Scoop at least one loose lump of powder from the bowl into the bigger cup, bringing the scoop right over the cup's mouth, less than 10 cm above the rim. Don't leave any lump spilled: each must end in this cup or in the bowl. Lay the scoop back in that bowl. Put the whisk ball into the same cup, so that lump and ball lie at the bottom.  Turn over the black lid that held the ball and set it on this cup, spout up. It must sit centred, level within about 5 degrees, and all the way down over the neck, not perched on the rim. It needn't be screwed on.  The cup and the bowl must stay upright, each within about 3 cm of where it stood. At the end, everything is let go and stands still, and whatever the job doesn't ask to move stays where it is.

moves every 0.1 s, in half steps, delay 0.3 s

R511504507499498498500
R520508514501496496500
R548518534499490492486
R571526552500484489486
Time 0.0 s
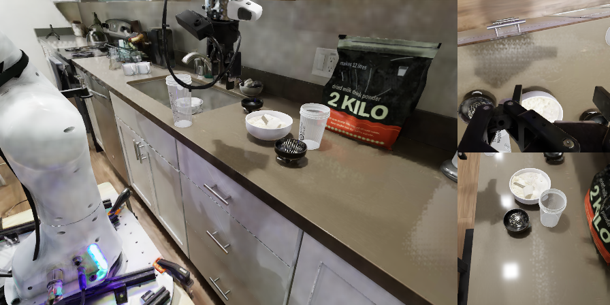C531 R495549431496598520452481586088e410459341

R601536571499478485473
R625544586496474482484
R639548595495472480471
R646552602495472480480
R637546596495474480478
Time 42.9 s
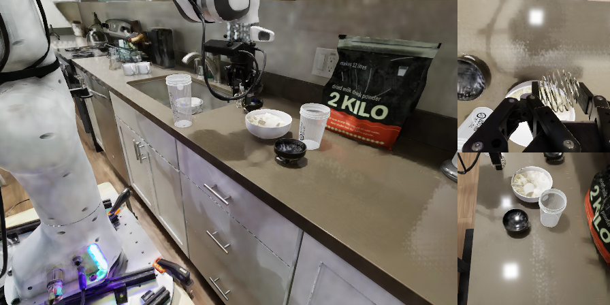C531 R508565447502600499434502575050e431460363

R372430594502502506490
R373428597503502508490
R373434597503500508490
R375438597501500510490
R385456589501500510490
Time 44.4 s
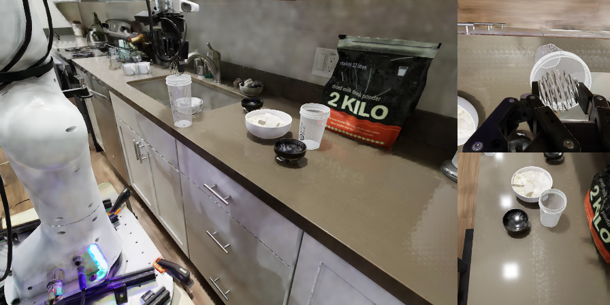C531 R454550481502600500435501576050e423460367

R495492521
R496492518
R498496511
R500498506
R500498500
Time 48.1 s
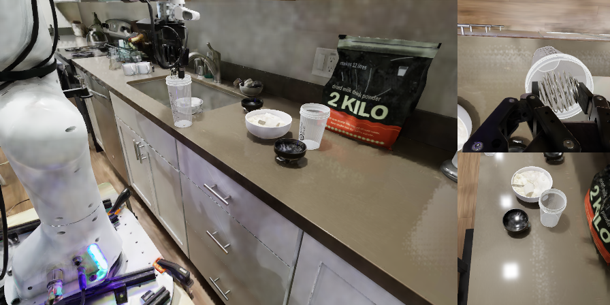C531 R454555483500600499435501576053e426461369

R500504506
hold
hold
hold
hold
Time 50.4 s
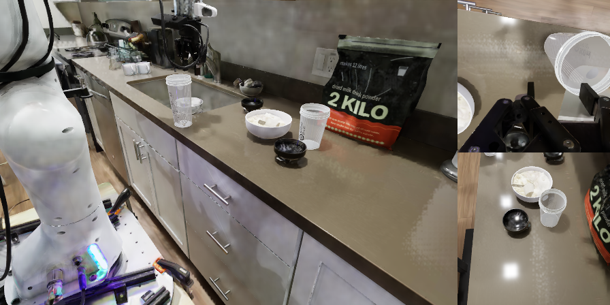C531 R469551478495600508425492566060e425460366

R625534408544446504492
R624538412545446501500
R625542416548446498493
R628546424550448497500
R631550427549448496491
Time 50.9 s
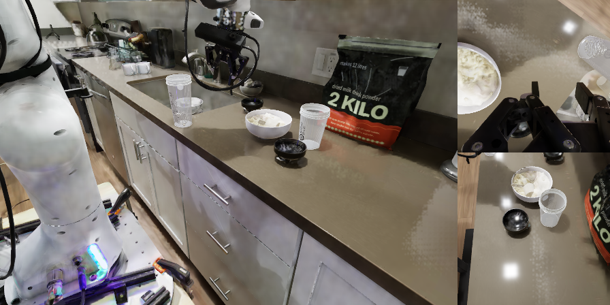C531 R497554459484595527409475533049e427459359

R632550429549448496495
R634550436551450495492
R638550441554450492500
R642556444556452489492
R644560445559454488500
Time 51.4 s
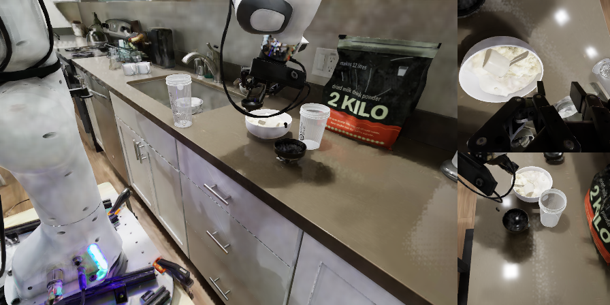C531 R522563441475585546403475495038e440461360

R635556451555460487494
R629552457553464488500
R603538473543472489500
R580524487535478492500
R552508503526486495500
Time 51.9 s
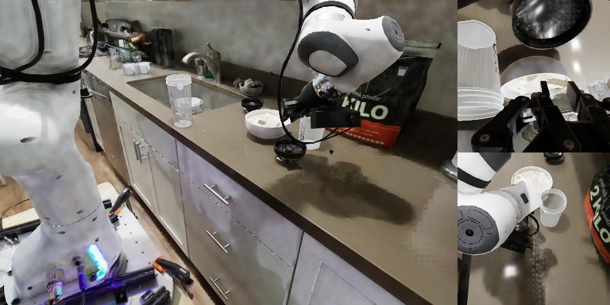C531 R545574426466571562408488463028e463471362

R530494513518492498500
R516486516514496497500
R510482516512498498500
R507484513511498500500
R504486511511498500500
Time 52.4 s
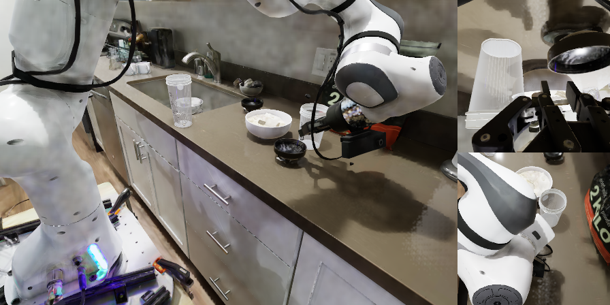C531 R556581421462563567412497453027e477482361

R505492507509500501500
R505496502506500500500
hold
hold
hold
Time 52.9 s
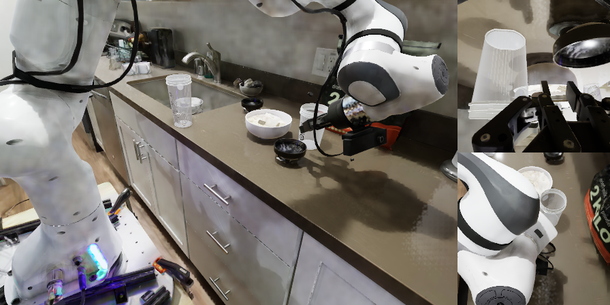C531 R557578423461561569412500452027e477482361

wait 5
R495512504
R492522507
R486542513
R484560520
R484568522
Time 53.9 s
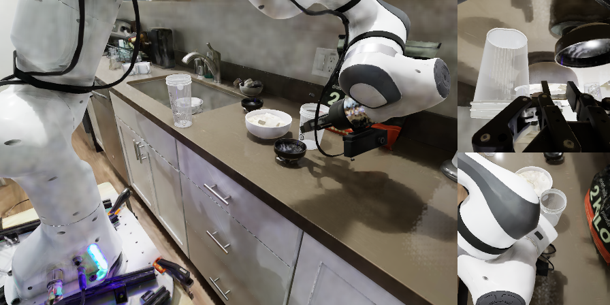C531 R557579423461560570413500451027e478483361

R484568522
R489554517
R491538512
R495522504
R496514501
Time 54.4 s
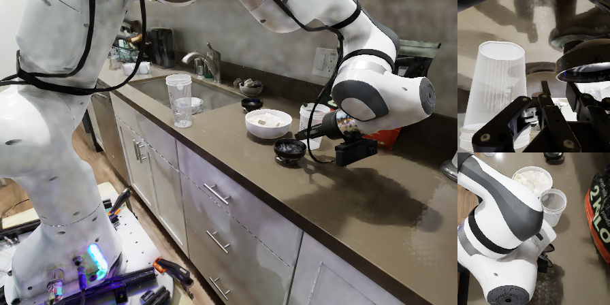C531 R555587427460559570413499450027e481486362

R497510499
R496508499
R496508499497504497472
R496508499497504497472
R494506500499502496475
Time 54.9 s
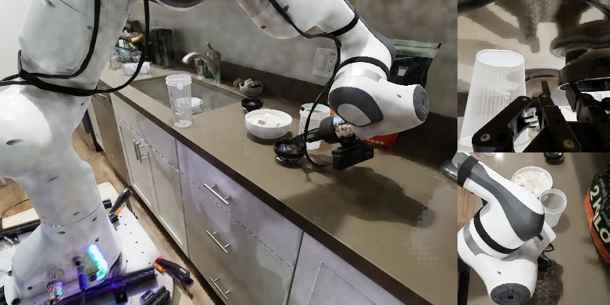C531 R554590428459559570413499450027e481487363

R494502500499502498485
R496498499499500498494
R495498498497500499494
R497498499500500500494
hold
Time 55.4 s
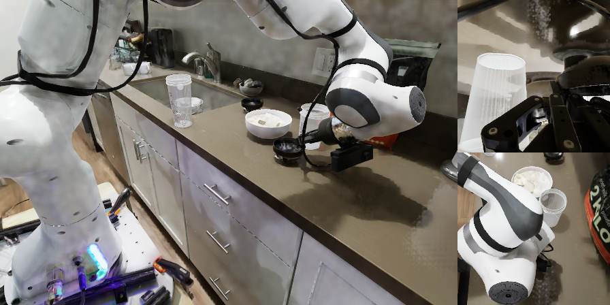C531 R554591428461560570412500452006e481487363

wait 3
R501490497
R501484497
R498470494496508512494
R495462491491518524494
R490460482483534548494
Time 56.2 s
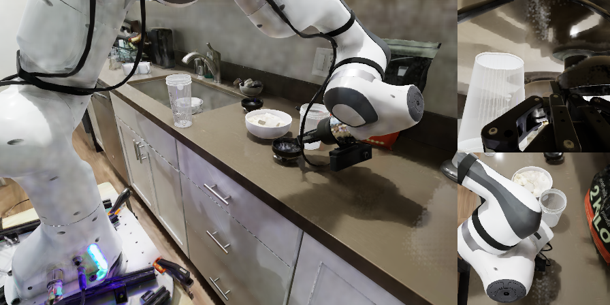C531 R554591428462560570412500452006e480486363

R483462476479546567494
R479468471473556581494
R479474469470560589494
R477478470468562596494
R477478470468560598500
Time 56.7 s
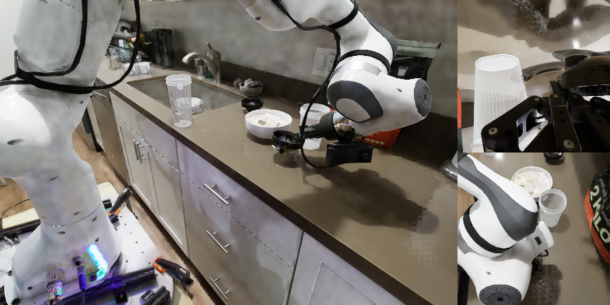C531 R554586425461558572408477469006e479484362

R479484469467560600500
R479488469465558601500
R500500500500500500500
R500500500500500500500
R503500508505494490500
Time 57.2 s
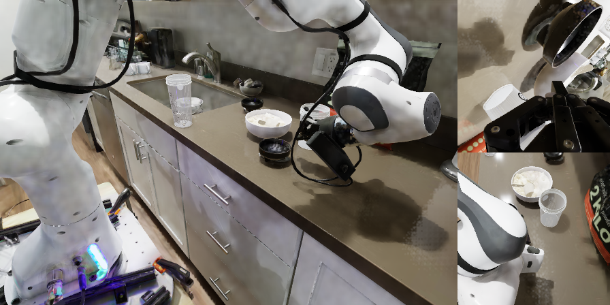C531 R551583420459550576433427512000e479483361

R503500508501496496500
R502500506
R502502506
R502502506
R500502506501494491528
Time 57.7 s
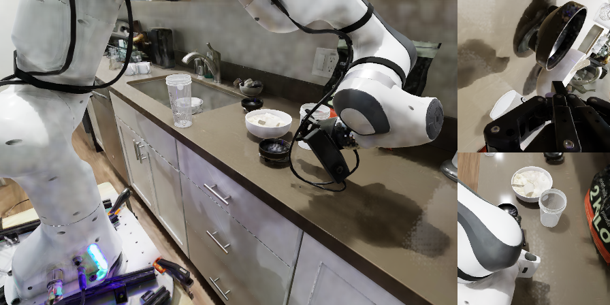C531 R550583418459549577438423516000e479483360

R498500507505490483528
R494496508510478469525
R488494508514468455515
R482492510519456440505
R476490510524446428500
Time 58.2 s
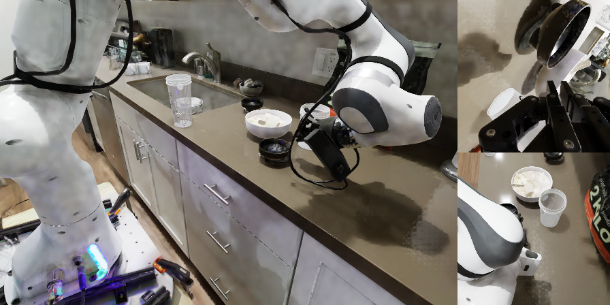C531 R550583419459550577434426513017e478483360

R472490510526440423500
R469490509525436419500
R470492506523438426500
R474492505521442433500
R479496501516454448500
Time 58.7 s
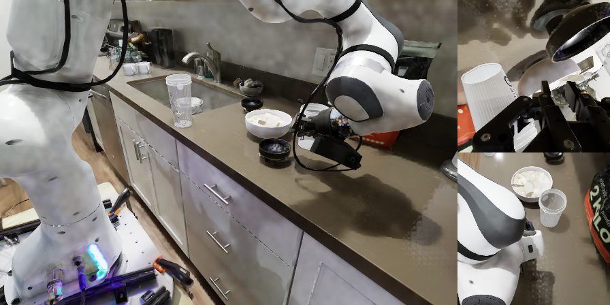C531 R549580423459554574411460480026e475480361

R482500498510466463500
R487504492505478477500
R490506489500486487500
R492508488498492494500
R494508489497494497500
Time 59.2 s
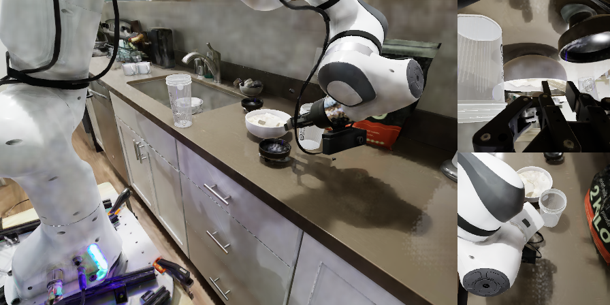C531 R546578426459559570413498451026e472477361

R494506489495496498500
R494506489495496498500
R495504491
R496502495
hold
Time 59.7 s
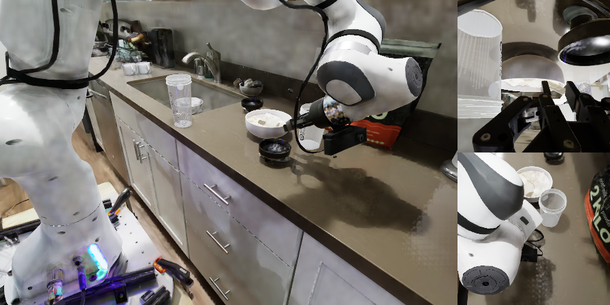C531 R545578425459560569415501448026e471477361

hold
hold
hold
R498510501
R497520503501502502500
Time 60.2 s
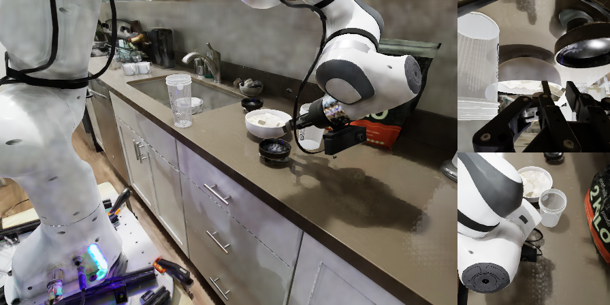C531 R544579425458561567415501447026e471477361

R493540509
R488558515501502504500
R490562518
R495562521
R501548521505504502500
R505534521505504502500
R509518520505504502500
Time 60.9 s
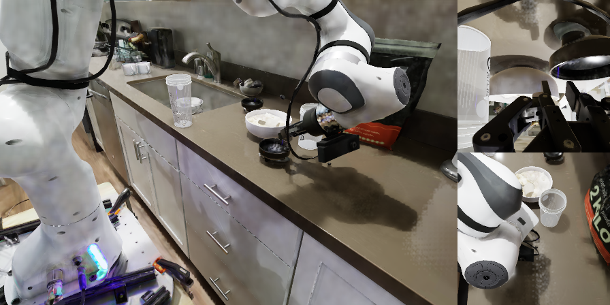C531 R541586425458562566415500447026e472477361

R510508518507504502500
R512504517506504500500
R514504516506504500500
R512504517505504502473
R512504515505504502473
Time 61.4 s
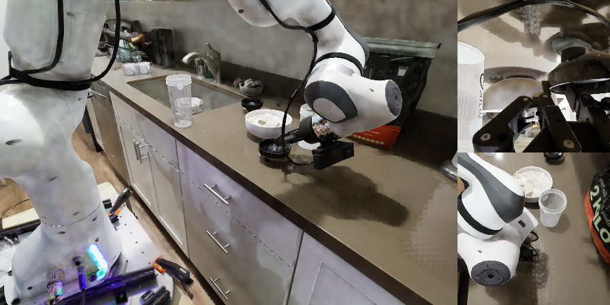C531 R540591426457562566416499446026e474479362

R511504513504504501476
R510504509503502501486
R508504506502500499495
R508504504500500500495
R504504501500500500495
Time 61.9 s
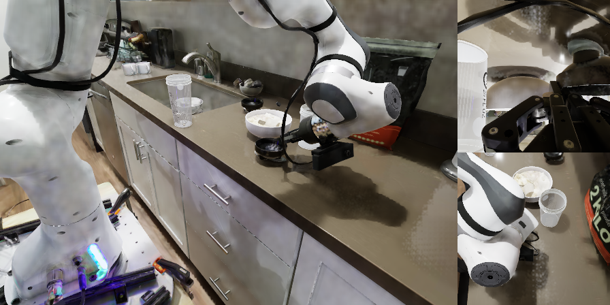C531 R541591427458560568415500448005e474479362

R504504499
R501504497
R499504496
R499504496
R499504496
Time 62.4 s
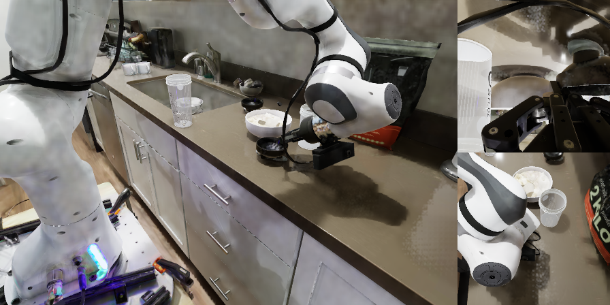C531 R542591428459560569414500448005e475480362

R499504496
R499504496
R499504496
R499504496
R499504496
R499504496
R499504496
R499496496
R499488496
R497476492494508513495
R493464487491516524495
R489458481482534546495
R485454476476546564495
R481452471468556579495
R477452470465560587495
R476454468464562591495
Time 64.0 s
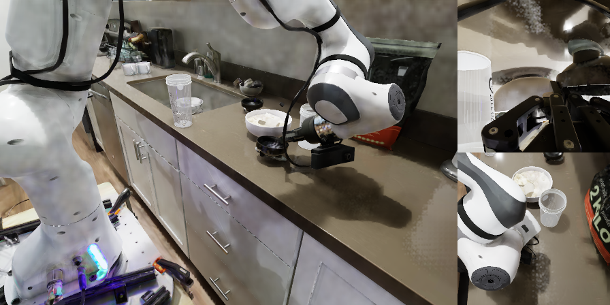C531 R542590427458559569410486458005e475480362

R474454469463562594495
R472460468461560596495
R470466468462558598495
R468472469461558600495
R470478468461556600495
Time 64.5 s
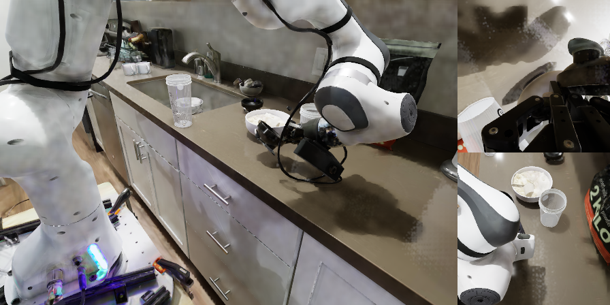C531 R541586421456552573424435500005e475480361

R469482466462554602495
R471482466460552603495
R472486468460550605495
R472488468458548606495
R472494469458546606495
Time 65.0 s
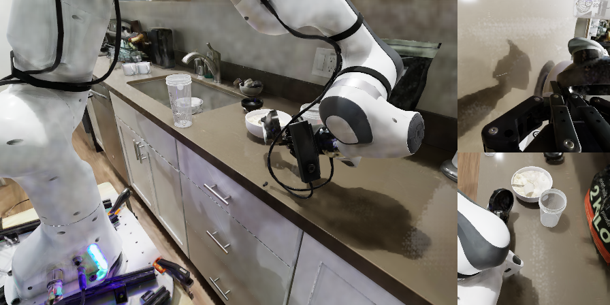C531 R538585415453544577481410540005e476481359

R472498469458544606495
R474502469459542607495
R474502469458540610495
R476504468460536605495
R479504471463532600495
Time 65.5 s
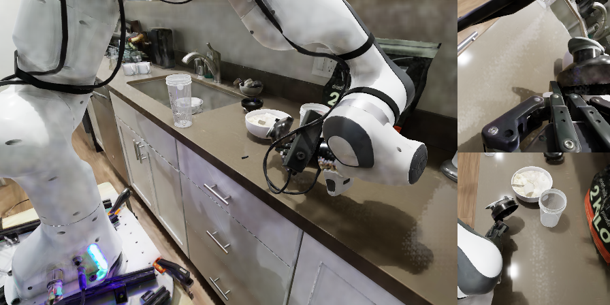C531 R535588409451536580547434558005e480484358

R484504478472524578495
R490504484479516560495
R495496493488510538495
R497490499496506525495
R497490497497502516495
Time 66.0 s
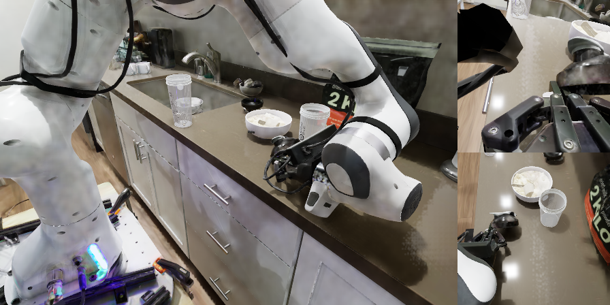C531 R532594403451528582583487554005e484489357

R497492497498502511495
R497492497498502511495
R497492497497502510495
R497492497497502510514
R497494497497502510500
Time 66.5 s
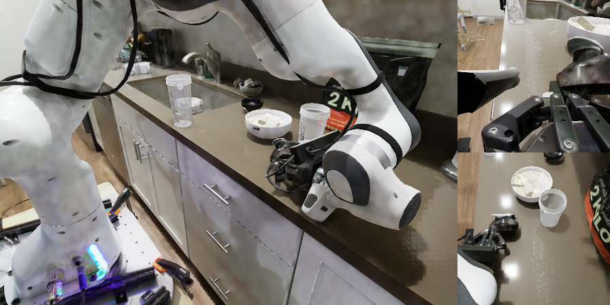C531 R532594403450525583585496552005e485491357

R497496497496500508514
R499496496497500503505
R499496496492498496507
R501498496487498492507
R500502494476498485506
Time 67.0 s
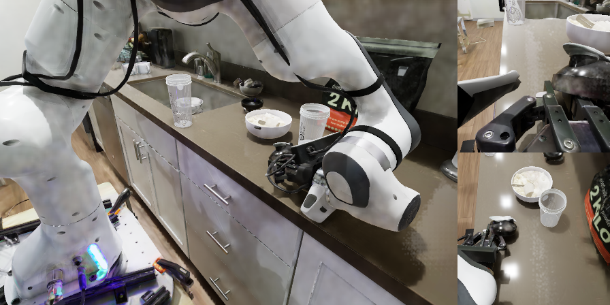C531 R532595403450525583586500551019e485491357

R497504492468498481500
R492498490465496478500
R487494488462496477500
R485492482462496477500
R486492477462496477500
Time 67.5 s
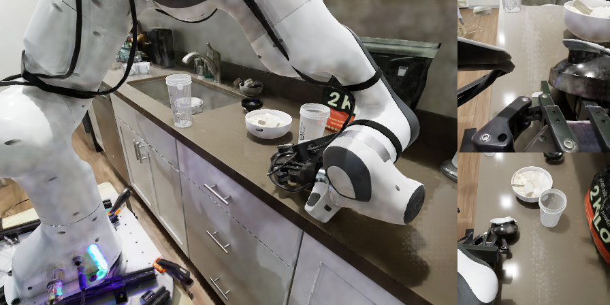C531 R535598402453535581586500550027e484489358

R486490473462498477500
R488488470462498475500
R488476466459498474500
R489464463457498473500
R490450465456496471500
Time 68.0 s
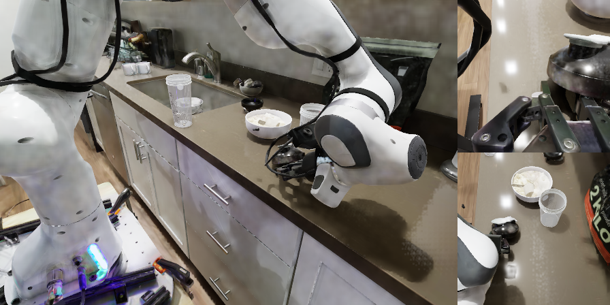C531 R537600399458558570586501551027e476481362

R490442465456496471500
R484446472464496476500
R481456477474498479500
R477472483485498486500
R475486483491498493500
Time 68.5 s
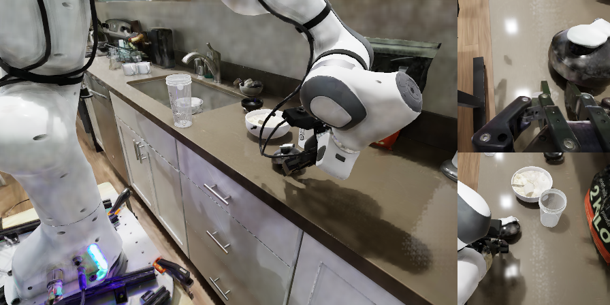C531 R541595394468580551586501551027e465473363

R474492486494496496500
R477496489494496496500
R480494492496496495500
R481492494496496495500
R482490496
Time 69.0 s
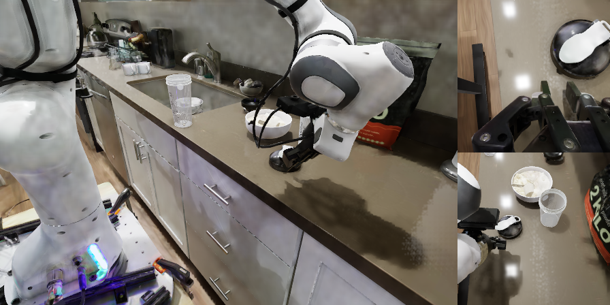C531 R541592392473585545586501550027e458468361

R486490496
R491494499
R497498499
hold
R504504499
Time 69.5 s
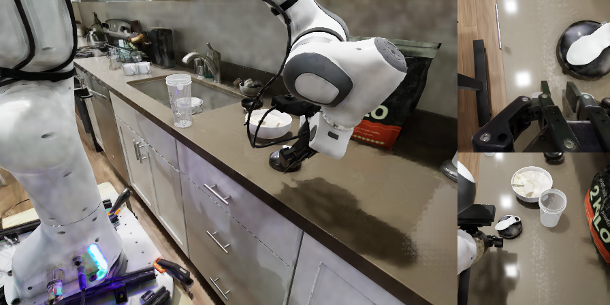C531 R539591391474586543585500552027e456467360

R504504499
R504504501
R504504501
R504504501
R504504501
R504504501
R504504501
R504502501
R504500501
R504498501
R504498501
